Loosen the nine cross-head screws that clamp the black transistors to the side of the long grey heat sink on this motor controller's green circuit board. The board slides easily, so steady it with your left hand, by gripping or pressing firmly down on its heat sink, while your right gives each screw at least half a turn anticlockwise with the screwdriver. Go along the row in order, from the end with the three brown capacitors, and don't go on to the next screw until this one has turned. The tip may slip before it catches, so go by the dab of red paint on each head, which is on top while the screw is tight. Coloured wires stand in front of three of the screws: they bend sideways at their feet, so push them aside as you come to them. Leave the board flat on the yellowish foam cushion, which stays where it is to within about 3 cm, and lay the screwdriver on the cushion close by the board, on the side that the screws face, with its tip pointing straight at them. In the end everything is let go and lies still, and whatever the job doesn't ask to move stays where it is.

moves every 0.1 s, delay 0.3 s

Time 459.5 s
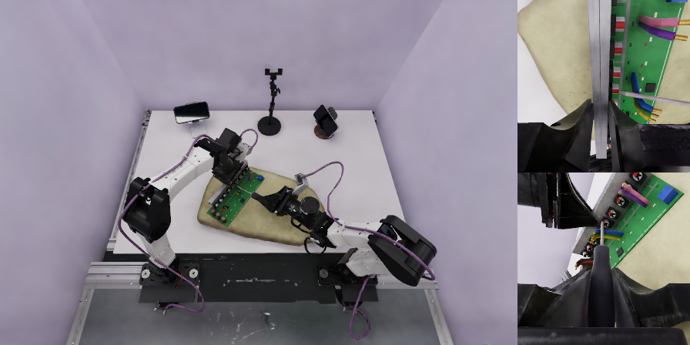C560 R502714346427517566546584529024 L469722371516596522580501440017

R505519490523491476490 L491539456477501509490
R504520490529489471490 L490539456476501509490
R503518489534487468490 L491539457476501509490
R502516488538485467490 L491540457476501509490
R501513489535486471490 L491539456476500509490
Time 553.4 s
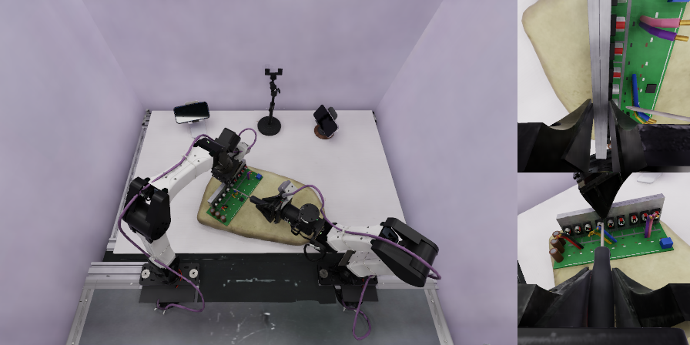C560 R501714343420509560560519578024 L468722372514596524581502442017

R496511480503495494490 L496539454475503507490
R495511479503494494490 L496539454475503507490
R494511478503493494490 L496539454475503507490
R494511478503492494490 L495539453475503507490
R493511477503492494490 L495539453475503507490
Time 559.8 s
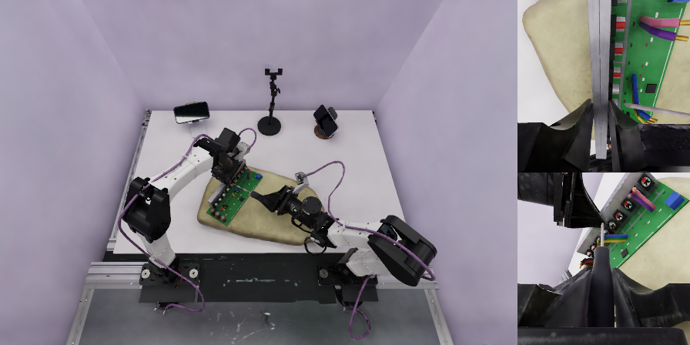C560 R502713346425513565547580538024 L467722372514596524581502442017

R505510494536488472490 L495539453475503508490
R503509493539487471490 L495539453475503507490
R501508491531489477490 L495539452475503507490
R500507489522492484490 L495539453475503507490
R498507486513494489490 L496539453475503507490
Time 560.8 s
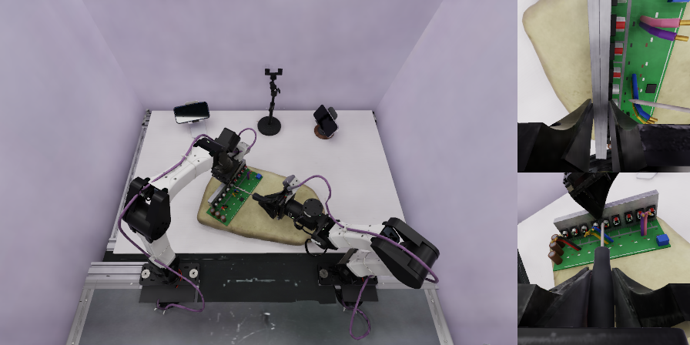C560 R503714345419509558558526577024 L467722372514596524581502442017

R499512486504498494490 L496539453475503507490
R500512488503498494490 L496539453475503507490
R499512486503497494490 L496539453475503508490
R498512484503497494490 L496539453475503507490
R497512482503496494490 L495539453475503508490
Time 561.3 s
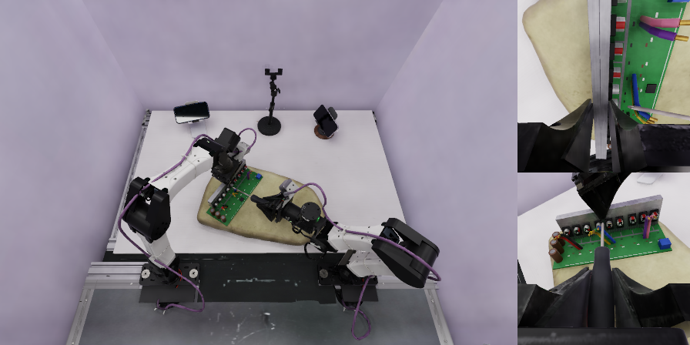C560 R501714344420509559560519578024 L467722372514596524581502442017

R496512481503495494490 L495539452475503507490
R495512480503494494490 L495539453475503508490
R494512479503494494490 L495539453475503507490
R494512478503493494490 L496539453475503507490
R493512478503493495490 L495539452475503508490
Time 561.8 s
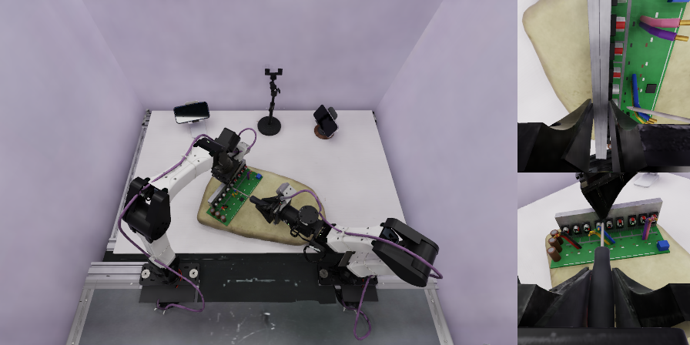C560 R500714343421509561561513578024 L467722372514596524581502442017

R493512477502492495490 L496539453475503508490
R494512479501492495490 L496539453475503508490
R495512481499493497490 L495539453475503508490
R496512483496494499490 L495539453475503507490
R498512486494494500490 L495539453475503507490
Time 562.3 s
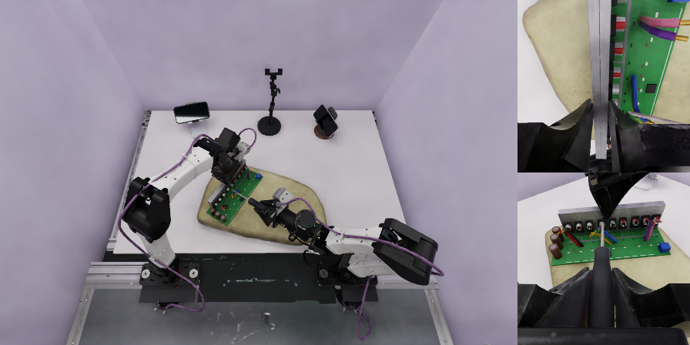C560 R499714340421509561562506578024 L467722372514596524581502442017

R500512489493494501490 L495539453475503507490
R501512491492494502490 L496539453475503507490
R503512493492494502490 L496539453475503507490
R503512493492494502490 L496539453475503507490
R504512495492495502490 L495539453475503507490
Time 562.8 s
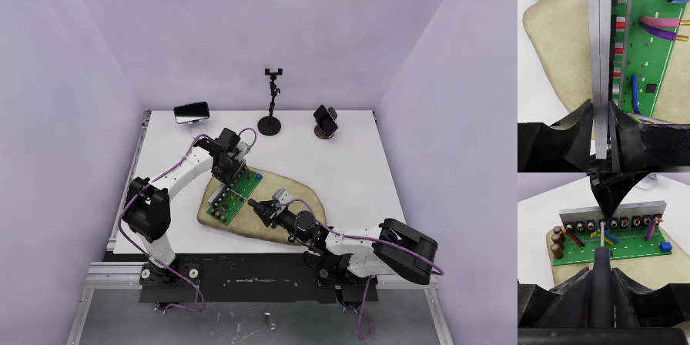C560 R499714340422509562562509578024 L467722372514596524581502442017

R505512496492496502490 L496539453475503507490
R507512498492497502490 L496539453475503507490
R507512497493497501490 L496539453475503507490
R508512499493498501490 L496539453475503507490
R508512499493498501490 L495539453475503507490
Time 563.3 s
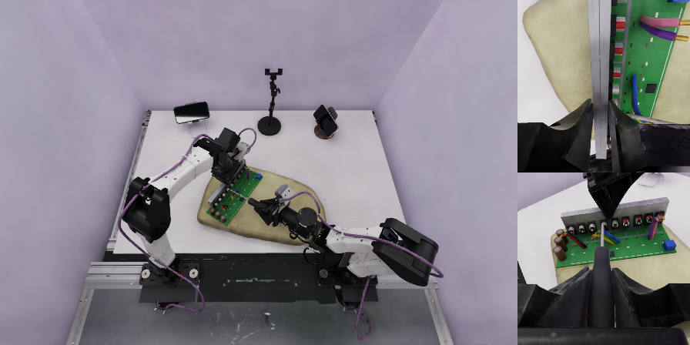C560 R500713341420508559560516578024 L467722372514596524581502442017

R509512500492499501490 L496539453475503507490
R509512500492499501490 L496539453475503507490
R508512500492499501490 L496539453475503508490
R508512501492499501490 L495539453475503508490
R508512501492499501490 L495539453475503508490
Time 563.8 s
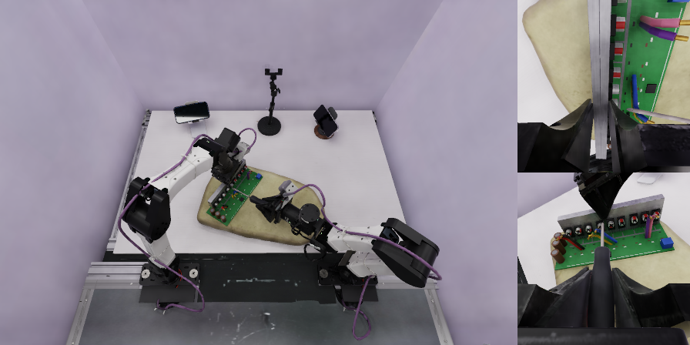C560 R501713344420509560560523577024 L467722372514596524581502442017

R508512501491499501490 L495539453475503507490
R507512499492498501490 L495539453475503507490
R505512497485501506490 L495539453475503507490
R503513495477503511490 L496539453475503507490
R503513495470505515490 L496539453475503507490
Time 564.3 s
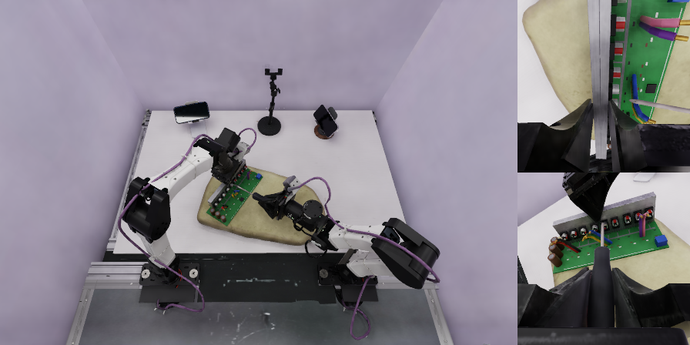C560 R504713346421508561560530574024 L467722372514596524581502442017

R504514496466507518490 L495539453475503507490
R505516497464508518490 L495539453475503507490
R505516497463509519490 L496539453475503507490
R505518501464509517490 L496539453475503507490
R504519504466509515490 L496539453475503507490
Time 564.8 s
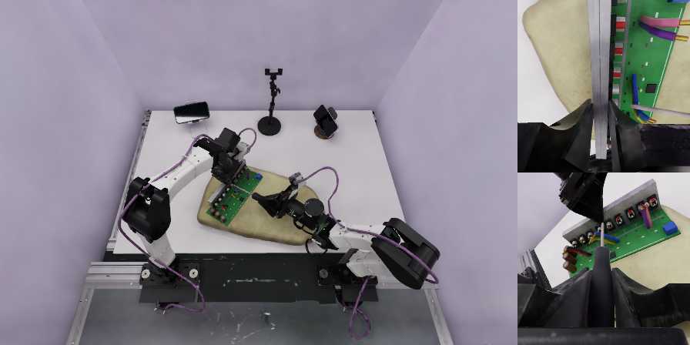C560 R503712345422509562554559560024 L467722372514596524581502442017

R505519504475507509490 L496539453475503507490
R503519505483505504490 L496539453475503507490
R501515505490503501490 L496539453475503507490
R499513506493502499490 L496539453475503507490
R498509506496502499490 L496539453475503507490
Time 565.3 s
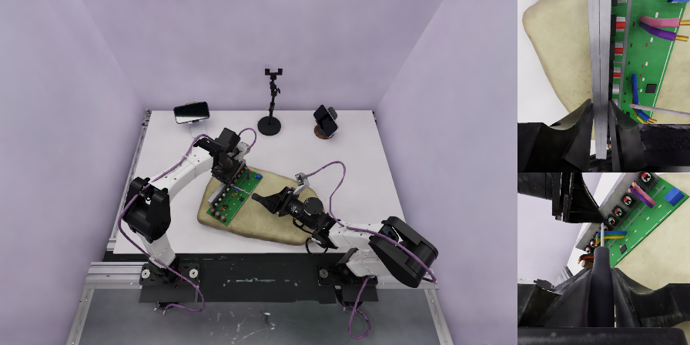C560 R503714345424514564544583534024 L467722372514596524581502442017

R497506506497502500490 L496539453475503507490
R497507505 L495539453475503508490
R497507505 L495539453475503508490
R496505505 L495539453475503508490
R496503506 L495539453475503507490
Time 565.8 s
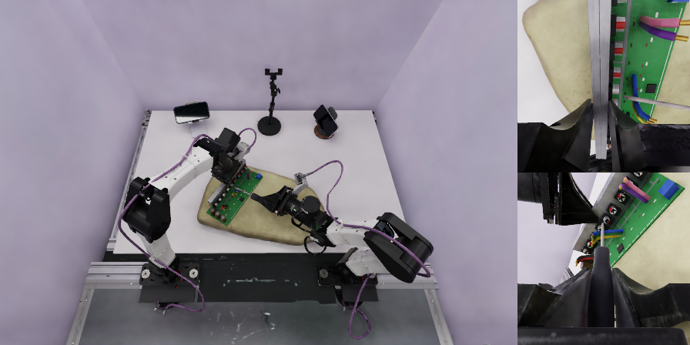C560 R502716347425518564545585529024 L467722372514596524581502442017

R496504505 L495539453475503507490
R496504505 L495539452475503507490
R496504505 L495539453475503507490
R495503504 L496539453475503507490
R494503504 L496539454475503507490
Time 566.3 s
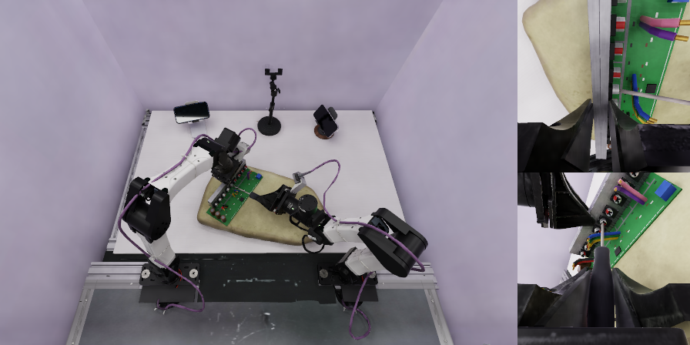C560 R500717348426519565545585528024 L467722372514596524581502442017

R493503505 L496539453475503508490
R500500500500500500490 L496539453475503508490
L495539453475503507490
L495539452475504507490
L496538452475504507490
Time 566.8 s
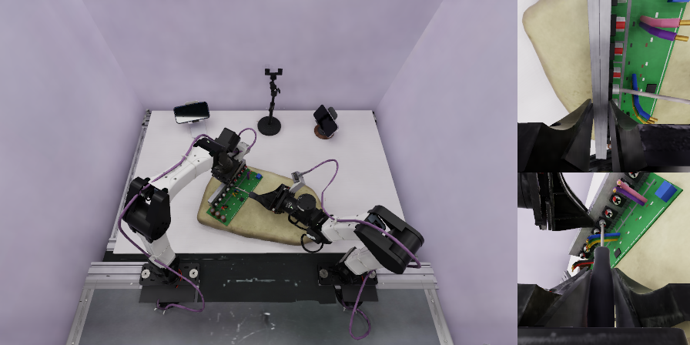C560 R500718349426518565545585527024 L467722372514596524581503442017

R498502498503499498490 L496539453475504507490
R495503497507498496490 L496539453475503507490
R495503498517495489490 L496540453475503507490
R495503498527492483490 L496539453475503507490
R497503497535489478490 L496539453475504507490
R498502496539488475490 L496539453475504507490
R500503495541487474490 L496539453475504507490
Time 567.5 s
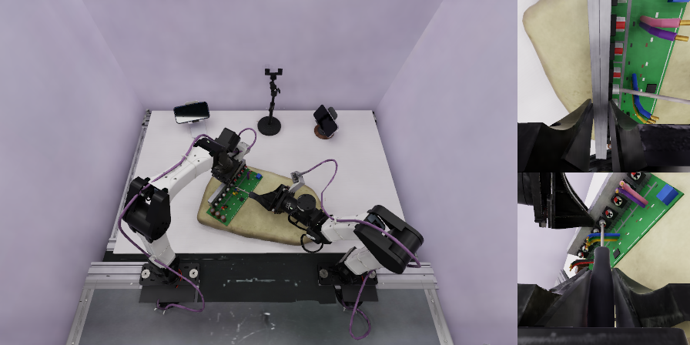C560 R500718349425517564549579537024 L467722372514596524581503442017

R501503495542487473490 L496539453475503507490
R501503495542487473490 L496539453475503507490
R501504495543487473490 L496539453475503507490
R500504496543487472490 L496539453475504507490
R500504497543487472490 L496539453475504507490
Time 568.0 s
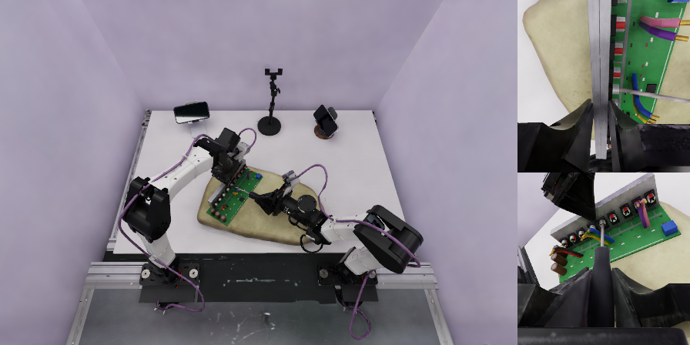C560 R500718350420512559559539571024 L467722372514596524581503442017

R500504497543487472490 L496539453475504507490
R500504497543487472490 L496539452475503507490
R501504497543487472490 L496539452475503507490
R502504497543487472490 L496540453475503507490
R502504498543487472490 L496539453475504507490
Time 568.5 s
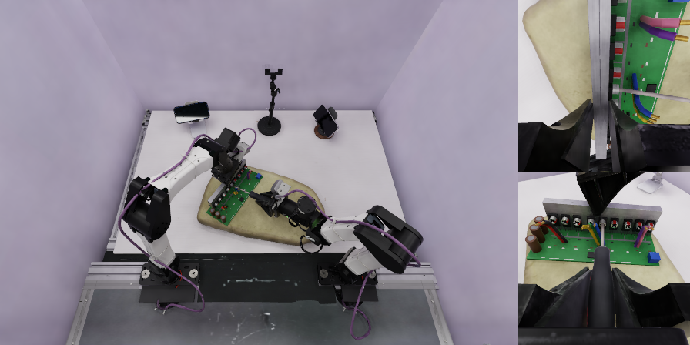C560 R500717350415511552550485585024 L467722372514596524581503442017

R501504498543487472490 L496539453475504507490
R500504499543487472490 L496539453475504507490
R499504500543488472490 L496539453475504507490
R498504500543488471490 L496539453475503507490
R497504501543488471490 L496539453475503507490
